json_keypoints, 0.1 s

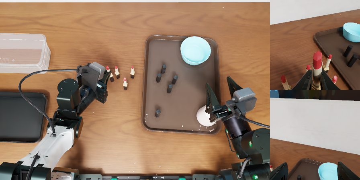R 262 -183 292, 96 30 2, 29 -96 2, 58. L 350 132 161, 79 -54 -31, -53 -84 10, 9. Camera 26 42 908, 34 0 -94, 0 -100 0
{"right": {"points": [147.2, -218.6, 289.9, 250.4, -146.0, 291.4, 273.3, -220.4, 293.0]}, "left": {"points": [255.9, 196.3, 197.7, 342.5, 119.8, 162.2, 358.0, 144.2, 159.3]}}

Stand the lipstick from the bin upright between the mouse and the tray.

{"right": {"points": [138.4, -236.5, 310.7, 248.4, -174.4, 307.9, 263.8, -251.4, 308.2]}, "left": {"points": [256.0, 202.5, 150.8, 346.3, 132.5, 112.7, 357.8, 150.7, 112.5]}}
